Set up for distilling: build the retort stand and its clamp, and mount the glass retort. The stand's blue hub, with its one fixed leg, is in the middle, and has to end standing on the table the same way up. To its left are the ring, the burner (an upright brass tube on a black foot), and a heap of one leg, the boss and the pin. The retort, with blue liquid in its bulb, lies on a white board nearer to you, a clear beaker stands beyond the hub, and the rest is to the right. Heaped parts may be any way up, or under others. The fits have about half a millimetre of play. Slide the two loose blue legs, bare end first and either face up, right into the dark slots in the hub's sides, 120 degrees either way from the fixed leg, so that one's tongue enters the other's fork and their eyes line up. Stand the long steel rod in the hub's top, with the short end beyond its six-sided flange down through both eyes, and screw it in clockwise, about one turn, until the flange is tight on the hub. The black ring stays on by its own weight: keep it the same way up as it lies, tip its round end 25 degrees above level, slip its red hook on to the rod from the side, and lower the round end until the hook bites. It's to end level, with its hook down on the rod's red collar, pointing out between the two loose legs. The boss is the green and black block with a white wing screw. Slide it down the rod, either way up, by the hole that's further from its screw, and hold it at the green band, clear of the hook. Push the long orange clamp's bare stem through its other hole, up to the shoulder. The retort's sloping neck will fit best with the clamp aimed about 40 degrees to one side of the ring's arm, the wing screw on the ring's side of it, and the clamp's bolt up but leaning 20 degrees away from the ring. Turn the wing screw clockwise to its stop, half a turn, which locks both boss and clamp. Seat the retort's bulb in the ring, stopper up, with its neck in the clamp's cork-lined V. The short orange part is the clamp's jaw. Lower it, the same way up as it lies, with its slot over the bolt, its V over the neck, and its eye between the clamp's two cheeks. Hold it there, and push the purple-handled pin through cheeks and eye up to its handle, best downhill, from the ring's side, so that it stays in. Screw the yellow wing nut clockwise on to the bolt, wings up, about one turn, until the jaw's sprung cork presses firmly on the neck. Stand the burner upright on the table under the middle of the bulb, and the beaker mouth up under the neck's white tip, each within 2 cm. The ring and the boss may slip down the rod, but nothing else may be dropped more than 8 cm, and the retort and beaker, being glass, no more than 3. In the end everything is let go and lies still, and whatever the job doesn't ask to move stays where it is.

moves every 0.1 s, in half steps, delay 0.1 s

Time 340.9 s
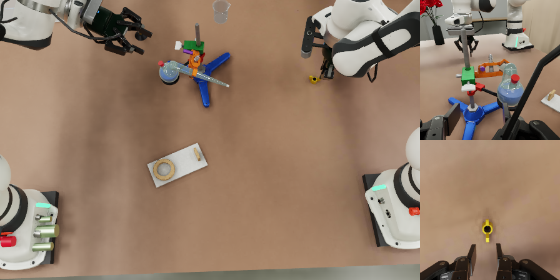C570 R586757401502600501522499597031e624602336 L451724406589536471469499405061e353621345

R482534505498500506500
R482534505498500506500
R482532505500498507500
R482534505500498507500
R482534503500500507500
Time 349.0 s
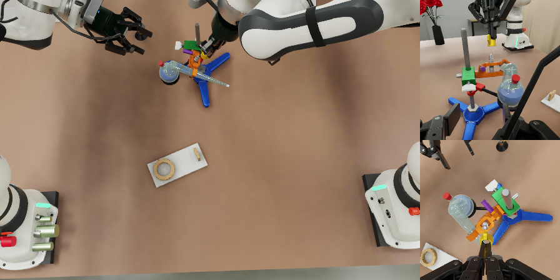C570 R495711390466594505567520571004e610602330 L451724406589536471469499405061e353621346

R476506516497500508496
R476504516497502508496
R477502514497502508496
R480502513497500508496
R481504512497500505496
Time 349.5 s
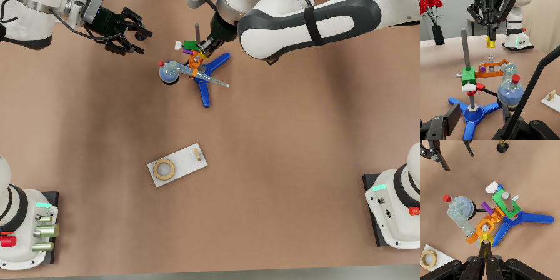C570 R494711391465593505567521571004e610603332 L451724406589536471469499405061e353621346

R487504509
R491502506
R496500502
hold
R502496497
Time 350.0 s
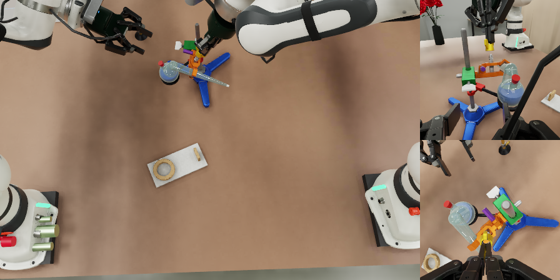C570 R492712392463593504567524570004e610604335 L451724406589536471469499405061e353621346

R502498497
R504498498
R506498499
R506498499
R507498500
R507498500
R507498500
R504500500
R504502500
